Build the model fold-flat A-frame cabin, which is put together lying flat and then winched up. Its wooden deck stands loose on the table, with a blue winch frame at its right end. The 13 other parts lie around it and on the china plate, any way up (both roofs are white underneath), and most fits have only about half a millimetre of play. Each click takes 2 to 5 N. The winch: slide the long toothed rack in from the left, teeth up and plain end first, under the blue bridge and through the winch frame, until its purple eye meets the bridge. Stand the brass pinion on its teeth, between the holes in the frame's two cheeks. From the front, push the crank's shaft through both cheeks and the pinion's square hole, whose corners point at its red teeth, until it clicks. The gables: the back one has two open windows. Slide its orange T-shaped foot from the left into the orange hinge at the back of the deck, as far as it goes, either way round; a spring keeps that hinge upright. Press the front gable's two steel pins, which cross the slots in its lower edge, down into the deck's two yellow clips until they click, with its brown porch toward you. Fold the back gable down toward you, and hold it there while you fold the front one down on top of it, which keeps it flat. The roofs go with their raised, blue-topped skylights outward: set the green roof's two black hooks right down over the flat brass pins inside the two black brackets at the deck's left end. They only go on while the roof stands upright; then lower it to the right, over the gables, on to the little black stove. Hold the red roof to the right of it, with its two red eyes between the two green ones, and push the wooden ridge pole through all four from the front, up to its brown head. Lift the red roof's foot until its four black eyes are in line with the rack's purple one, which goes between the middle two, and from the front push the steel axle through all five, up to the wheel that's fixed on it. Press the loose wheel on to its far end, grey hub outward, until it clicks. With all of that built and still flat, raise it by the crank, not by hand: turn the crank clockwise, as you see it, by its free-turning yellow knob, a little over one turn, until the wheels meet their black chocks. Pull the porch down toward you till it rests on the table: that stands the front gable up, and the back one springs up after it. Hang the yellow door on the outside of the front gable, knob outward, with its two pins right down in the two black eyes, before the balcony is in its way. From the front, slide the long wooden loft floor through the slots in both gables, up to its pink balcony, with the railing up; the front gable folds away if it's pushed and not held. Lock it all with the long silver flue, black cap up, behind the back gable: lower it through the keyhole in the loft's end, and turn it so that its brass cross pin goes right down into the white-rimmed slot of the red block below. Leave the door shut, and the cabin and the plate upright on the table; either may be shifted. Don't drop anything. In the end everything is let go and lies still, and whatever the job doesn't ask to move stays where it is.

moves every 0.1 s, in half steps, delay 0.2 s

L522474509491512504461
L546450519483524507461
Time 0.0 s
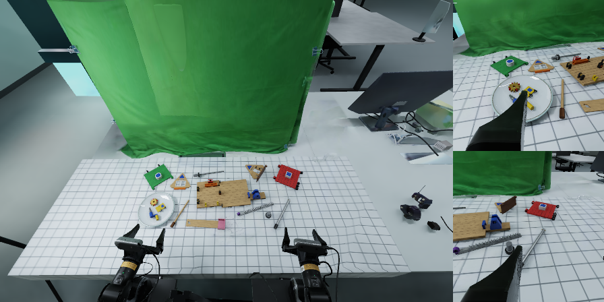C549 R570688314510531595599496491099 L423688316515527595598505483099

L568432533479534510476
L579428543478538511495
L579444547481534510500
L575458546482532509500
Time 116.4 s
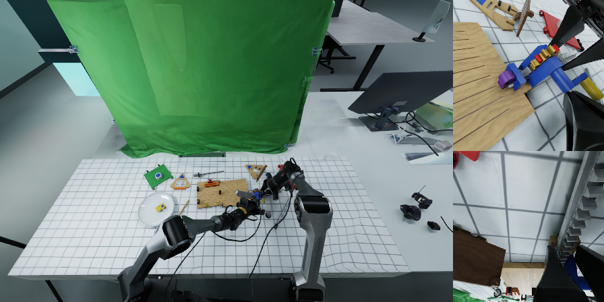C549 R545719369458591497512502401028 L537715356564549558577457452000

R504456502 L508486472
R504452502 L508488472
R504448502503502499500 L507488474
R504444502 L507488474498506499500
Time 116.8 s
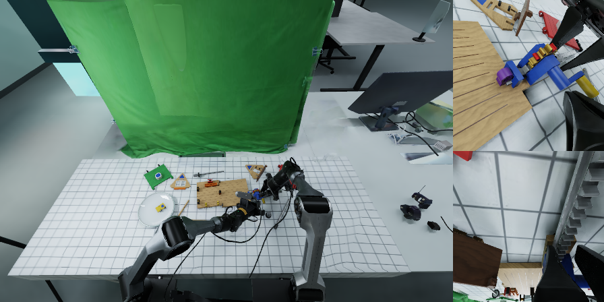C549 R545719368458591495512501401028 L538714354564549559577456453000

R503446506 L506488476
R503452506 L505490478
R503458508 L507490479
R504460509507500499500 L507492481
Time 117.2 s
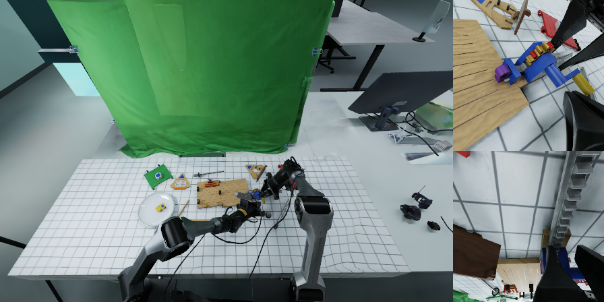C549 R545716367458591494512499401028 L538714353564549559576455453000

R504460509506500501500 L507492481
R504460509506500501500 L507492481
R503468506 L506492485
R503482504 L503496490
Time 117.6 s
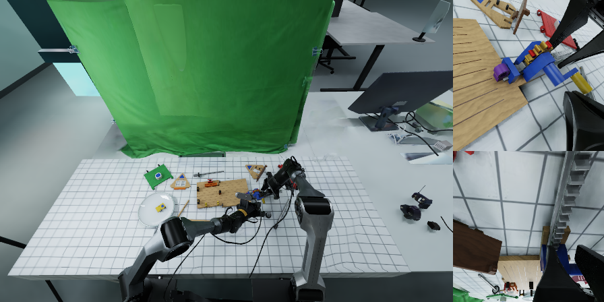C549 R545714368458591495512500401028 L538713352565549558576455453000

R504492502 L501500494
L500504496
L499506497
L499504497
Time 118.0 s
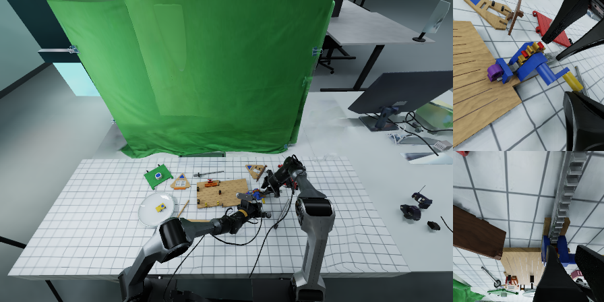C549 R544711368458591496513502401028 L538712351566548558575455452000

hold
hold
hold
hold
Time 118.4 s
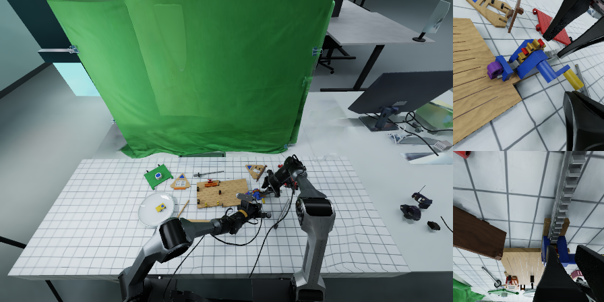C549 R545711368458591496512502401028 L538713351566549557575455452000

L477476531495502504540
L455452560491504509540
L441446575487504511540
L434448581489502512528
L437462569489502512514
L434476558489500512505
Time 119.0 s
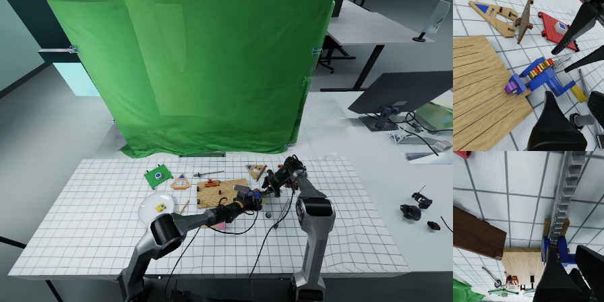C549 R545711368458591496512502401028 L532707358565556552576456452050

L431484555488500514500
L430486554490500515500
L425492554490498515500
L422496552490496515500
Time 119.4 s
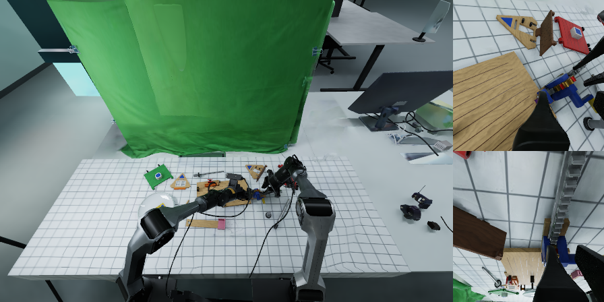C549 R545711368458591496512502401028 L522703367560564547579459454059

L421498549490496515500
L420502546490494515500
L417504543490492515500
L418506541489492517500
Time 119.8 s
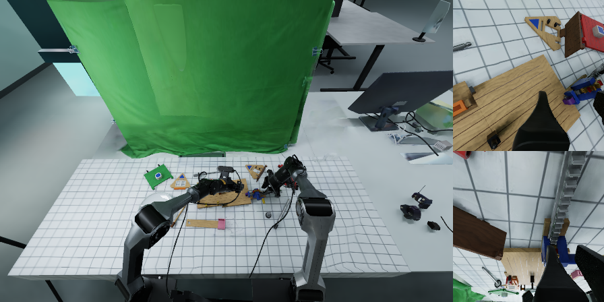C549 R545711368458591496512502401028 L509703374554573543583463458059

L415508539487490516500
L414508536487490516500
L413514534487490516500
L412518531487488516500
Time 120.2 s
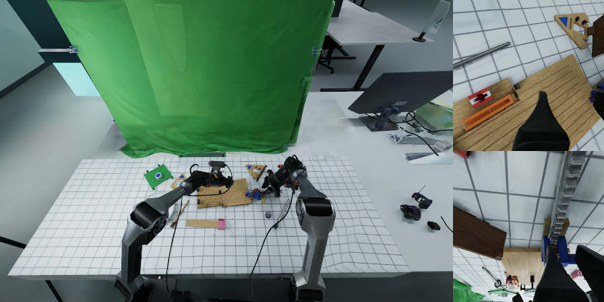C549 R545711368458591496512502401028 L496704380545580540588469463059

L411520528487488516500
L410522526487488516500
L409524523485486517500
L409526520485486517500
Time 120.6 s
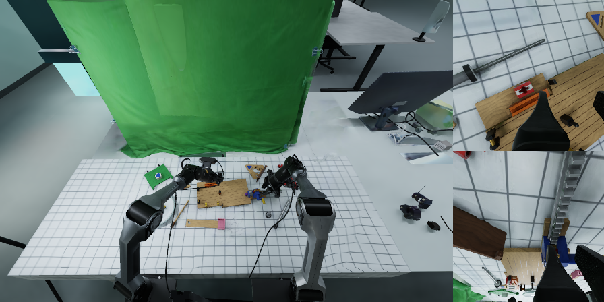C549 R545711368458591496512502401028 L482705384536586537592475470059

L408526518485486517500
L407524515485486517500
L406524512486484515500
L407522510484484514500
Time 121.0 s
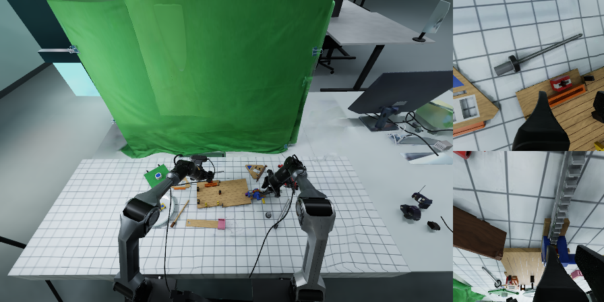C549 R545711368458591496512502401028 L468708386525591532596482478059

L404522507484484514500
L404520502483484516500
L410518501486484515500
L435516500488488510500
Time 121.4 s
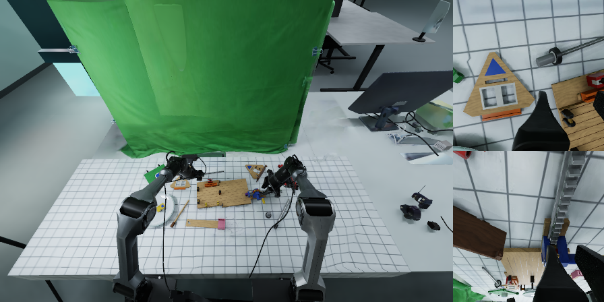C549 R545711368458591496512502401028 L454709387515595526598488487059

L446514499489490508500
L452512498490490506500
L454512499492490507500
L456512498493492505500
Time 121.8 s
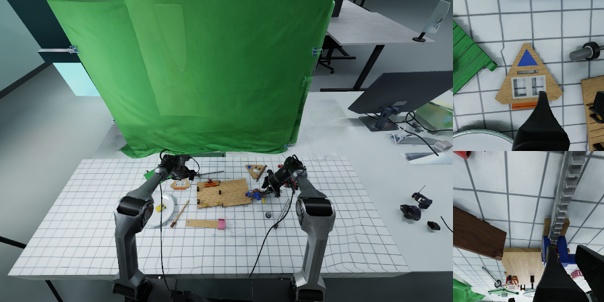C549 R545711368458591496512502401028 L444710387508597522600494493059

L462512499493492505500
L469512500494494503500
L472510501494494503500
L472510501494494503500
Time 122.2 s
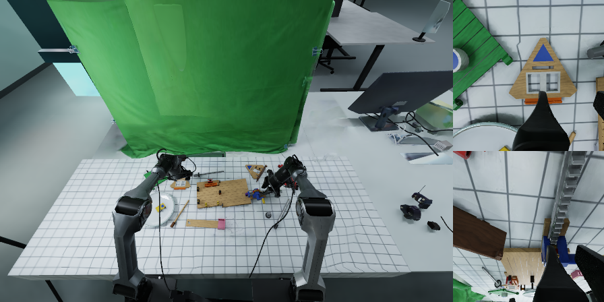C549 R545711368458591496512502401028 L438711386504598519600496496059

L472510501494494503500
L473512500495494504500
L479512501496496503500
L486512502
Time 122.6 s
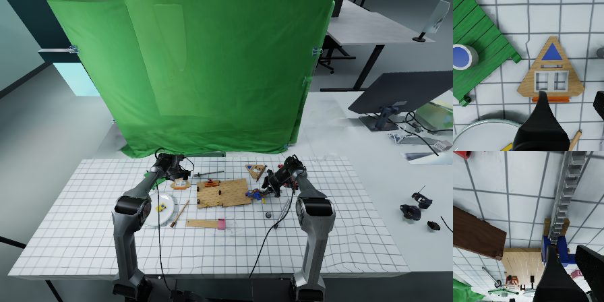C549 R545711368458591496512502401028 L435711386502598517600498498059

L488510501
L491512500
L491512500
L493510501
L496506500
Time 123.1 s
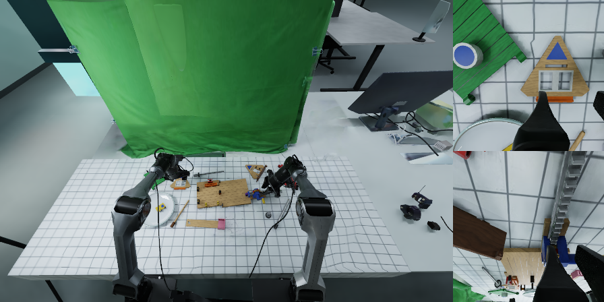C549 R545711368458591496512502401028 L434711386501599517600499499059

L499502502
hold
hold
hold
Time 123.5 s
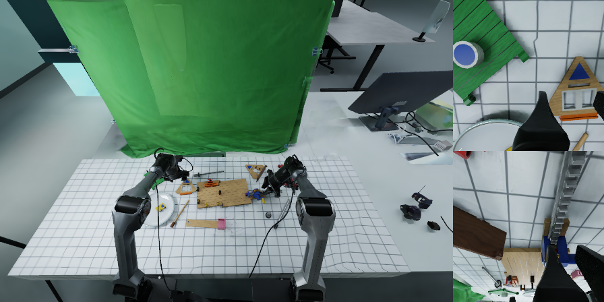C549 R545711368458591496512502401028 L433712386501599516600499499059

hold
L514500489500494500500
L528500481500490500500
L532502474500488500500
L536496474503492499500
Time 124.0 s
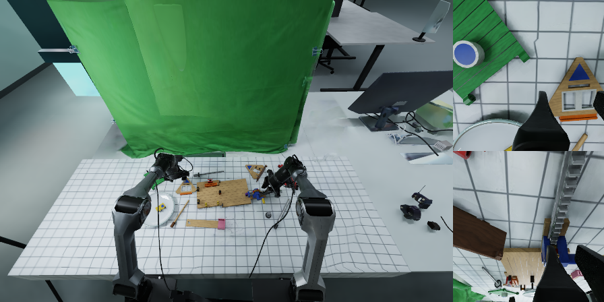C549 R545711368458591496512502401028 L433713386501599516600499502059

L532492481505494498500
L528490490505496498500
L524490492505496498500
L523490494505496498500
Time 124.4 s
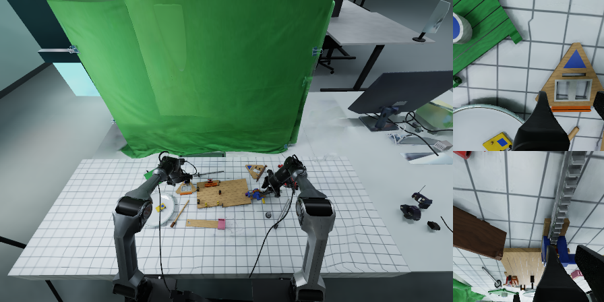C549 R545711368458591496512502401028 L437714381499599513600500508059

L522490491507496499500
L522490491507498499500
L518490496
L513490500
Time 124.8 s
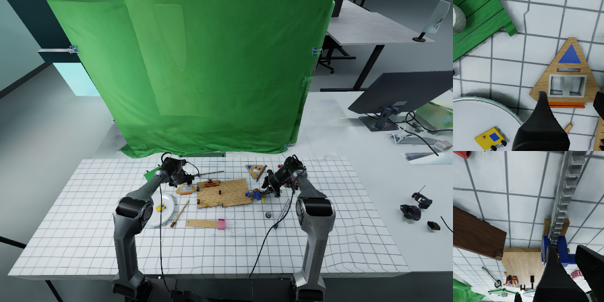C549 R545711368458591496512502401028 L440714379499599514599500511059

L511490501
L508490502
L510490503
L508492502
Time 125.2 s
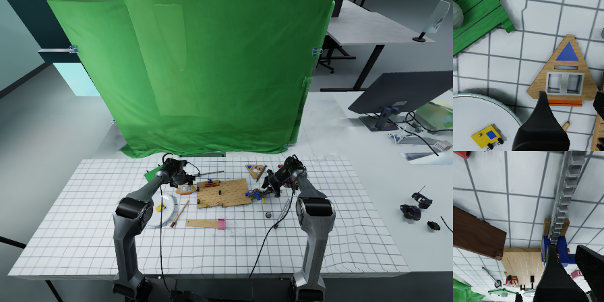C549 R545711368458591496512502401028 L441714379499599514599500512059

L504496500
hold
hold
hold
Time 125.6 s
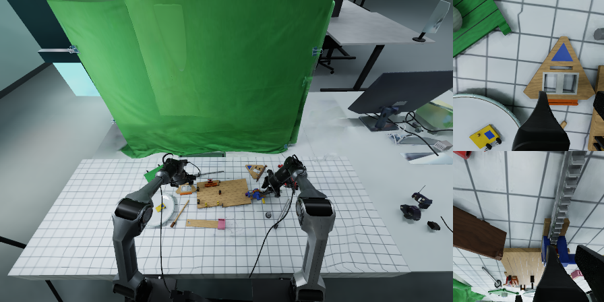C549 R545711368458591496512502401028 L442713379499599516599499511059

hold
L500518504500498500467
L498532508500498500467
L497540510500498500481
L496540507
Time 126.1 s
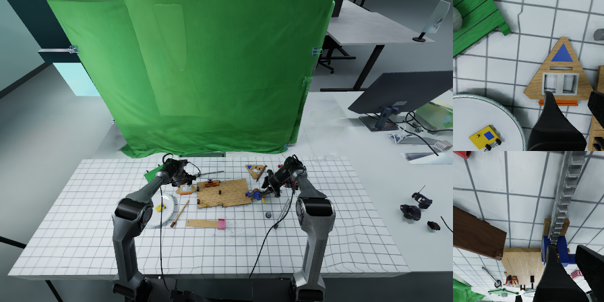C549 R545711368458591496512502401028 L442713379499598517599499511038

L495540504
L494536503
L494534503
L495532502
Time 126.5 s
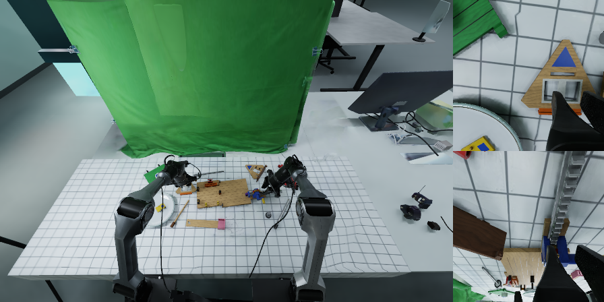C549 R545711368458591496512502401028 L442717381500598518599498511027

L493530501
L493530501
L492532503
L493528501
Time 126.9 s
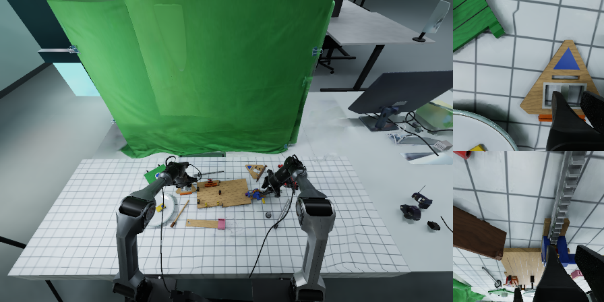C549 R545711368458591496512502401028 L442720381500598518599498511027

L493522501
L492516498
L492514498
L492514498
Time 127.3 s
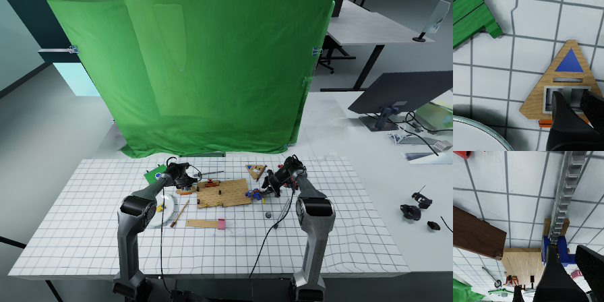C549 R545711368458591496512502401028 L442722381500598518599498511027

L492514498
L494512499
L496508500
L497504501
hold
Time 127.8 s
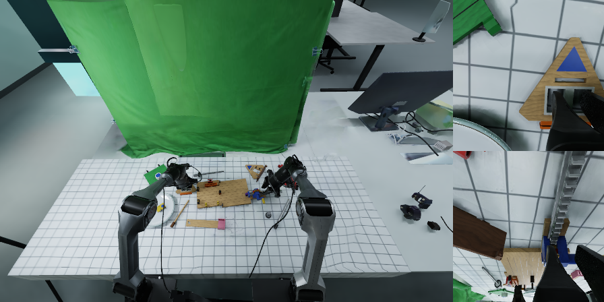C549 R545711368458591496512502401028 L442723381499599517599499511027

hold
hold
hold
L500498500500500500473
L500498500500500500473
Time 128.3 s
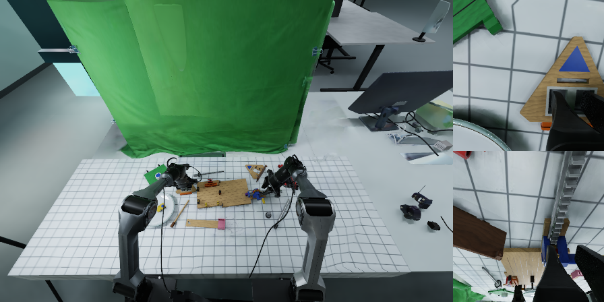C549 R545711368458591496512502401028 L442724381499599517599499511027

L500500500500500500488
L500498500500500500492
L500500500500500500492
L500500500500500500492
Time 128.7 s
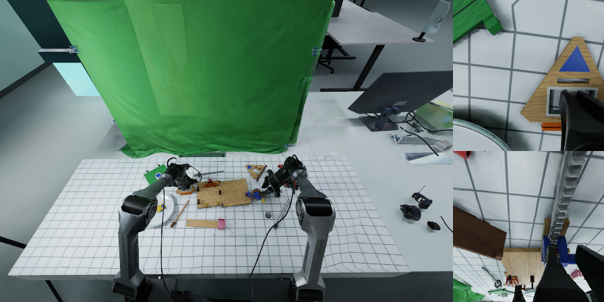C549 R545711368458591496512502401028 L442724381499599517599499511009

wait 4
L505474498
L509448496500502500492
L529424483500506500492
L545404474501510498492
L575402455501518498492
L598406440502522496492
L603424436502522496492
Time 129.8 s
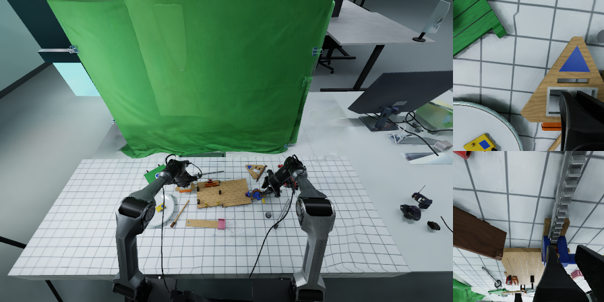C549 R545711368458591496512502401028 L444714379498599517600500509009

L588442438502520496492
L576454440499518497492
L551470454498512499492
L549478449498512499492
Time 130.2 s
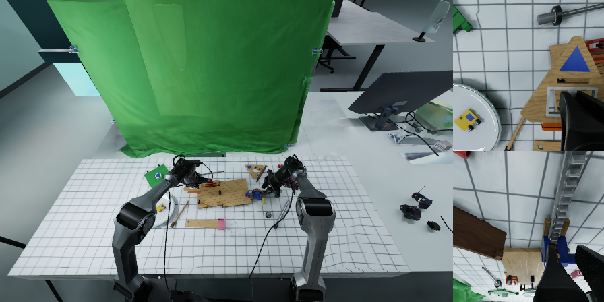C549 R545711368458591496512502401028 L459703371502598519600499496009

L554478443498514499492
L565476435498516499492
L549480449498512499492
L548486446498512499492
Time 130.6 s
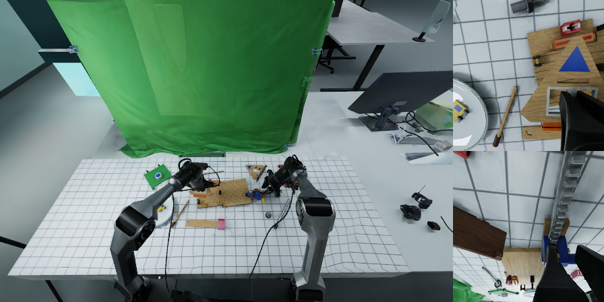C549 R545711368458591496512502401028 L468700364504598519599498489009

L552488439497516501492
L561490430497518501492
L545490444498514499492
L541494442498514499492
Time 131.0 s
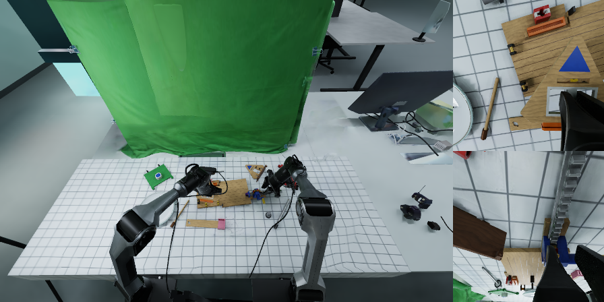C549 R545711368458591496512502401028 L477698357506598518598498481009

L544500437500516500492
L554502426499518502492
L542500445500514500492
L543504448501514498492
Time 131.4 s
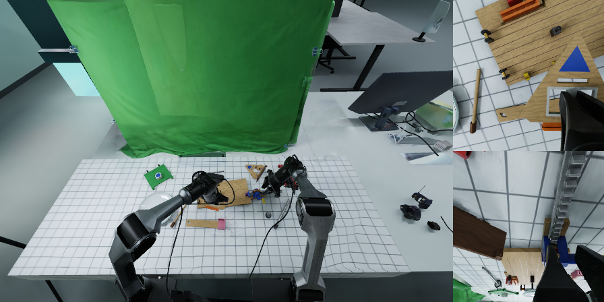C549 R545711368458591496512502401028 L485699347506599516596498473009

L545510444501516498492
L553516433501520498492
L540510449501514498492
L537518449501514498492
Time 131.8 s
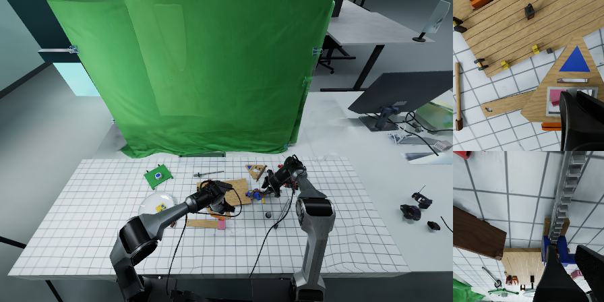C549 R545711368458591496512502401028 L492701338507599515594499465009

L537528445501514498492
L543538434501518498492
L533530449501514498492
L530540455500514500492
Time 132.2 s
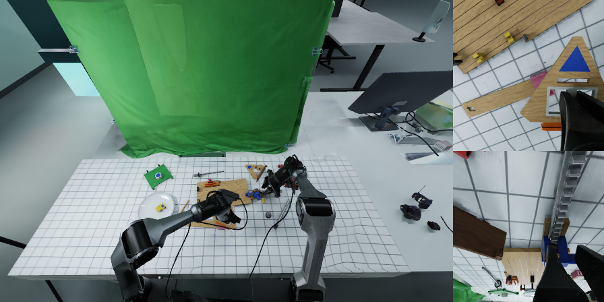C549 R545711368458591496512502401028 L498704330509599514590498457009

L527548456499512502492
L527552453499512502492
L522546457499510502492
L517540468500508500492
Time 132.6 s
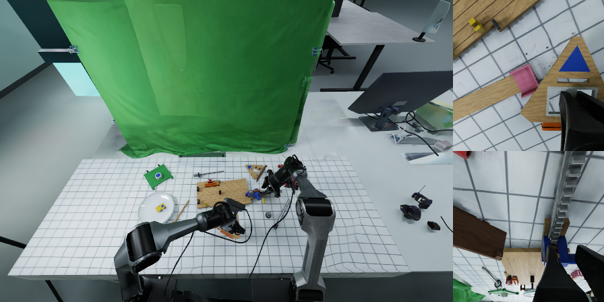C549 R545711368458591496512502401028 L502711322510599513587498451009

L512534477500506500492
L509532482
L506528483500506500492
L506522485
